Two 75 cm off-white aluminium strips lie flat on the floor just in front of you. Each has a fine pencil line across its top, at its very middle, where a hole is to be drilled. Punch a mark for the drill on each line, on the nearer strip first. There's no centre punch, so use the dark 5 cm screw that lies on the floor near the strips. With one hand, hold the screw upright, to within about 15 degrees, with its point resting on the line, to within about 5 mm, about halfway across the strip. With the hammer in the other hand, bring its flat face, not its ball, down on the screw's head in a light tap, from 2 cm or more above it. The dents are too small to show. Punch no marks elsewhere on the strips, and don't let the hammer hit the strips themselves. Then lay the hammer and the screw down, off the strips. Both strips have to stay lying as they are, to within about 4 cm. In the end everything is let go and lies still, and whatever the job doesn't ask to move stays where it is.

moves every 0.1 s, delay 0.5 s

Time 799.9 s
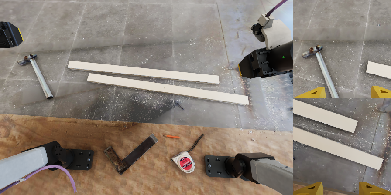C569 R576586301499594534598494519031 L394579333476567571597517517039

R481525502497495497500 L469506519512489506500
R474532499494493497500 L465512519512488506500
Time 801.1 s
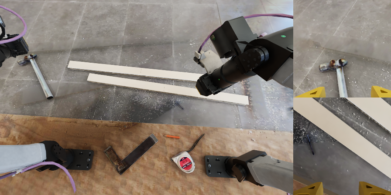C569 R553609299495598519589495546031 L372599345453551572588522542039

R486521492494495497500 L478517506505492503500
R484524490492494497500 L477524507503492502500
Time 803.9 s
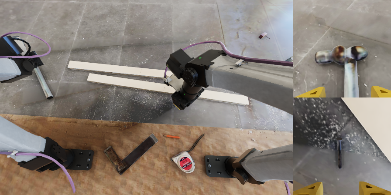C569 R539631293504600499577498564031 L358630351441554560579525556039

R500511500497500497500 L499511500498501499500
R500520500494500496500 L498519500497501498500
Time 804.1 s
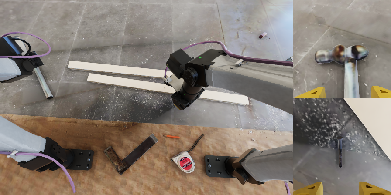C569 R539631293504600499577498564031 L357630351441554560579525556039

R500522500494500495500 L498522499496501498500
R501520499494500496500 L497520498497501498500
R500514501496500497500 L497514500498501499500
R499513502497500497500 L497511501499501499500
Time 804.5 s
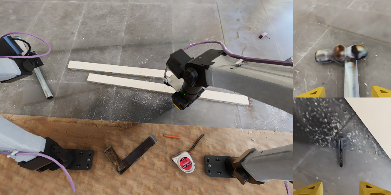C569 R539631293504600498577498564031 L357630351441554559579525556039

R500512501497500497500 L498509502
R501510500497500498500 L498508501499501500500
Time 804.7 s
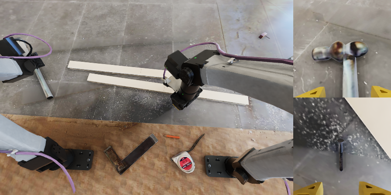C569 R539635292506600494577499564031 L357634351441556558579525556039

R501508500 L498506502
R500508500498500498500 L497505502500501500500
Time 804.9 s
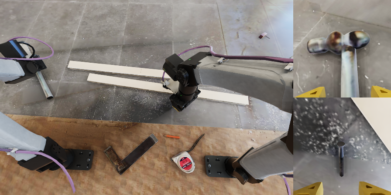C569 R539638292509599490577499564031 L357638350442559556579526555039

R500509500 L497506502
R500509500498500498500 L498505501500501500500
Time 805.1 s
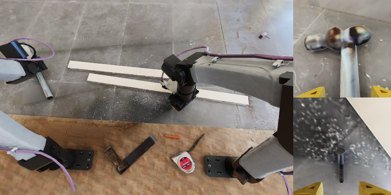C569 R539640292510599488577500564031 L357640350442560555579526555039

R501506500 L498503502
R500503501 L499500502
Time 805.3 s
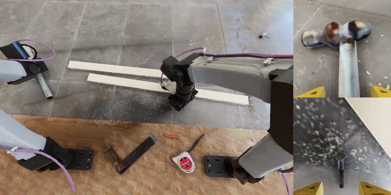C569 R539642292511598486577500564031 L357642349442561554579526555039

hold
hold
